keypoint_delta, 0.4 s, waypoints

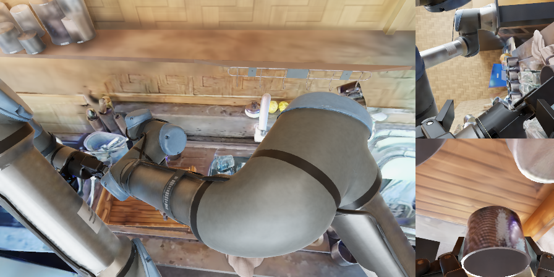R -173 782 294, 14 87 -48, 96 0 28, 67. L -279 648 313, 93 6 -37, -3 100 9, 88. Camera 870, -4 82 58, 100 5 0

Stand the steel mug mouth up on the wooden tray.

R501527500528501509470501492 L500500500500496500500504500
